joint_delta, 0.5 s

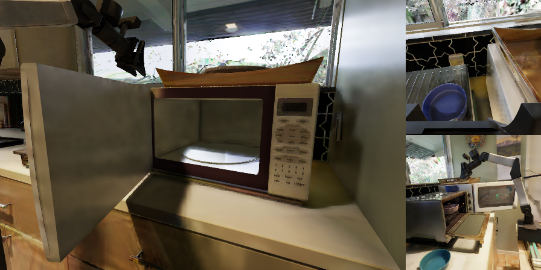R joints -3 106 126 -44 -5 3, 510 -8 362, 91 4 -40, 1 -100 -7, 46. Camera -43 -606 260, 86 49 -17, 50 -87 1

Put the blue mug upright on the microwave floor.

R500569558513475478502
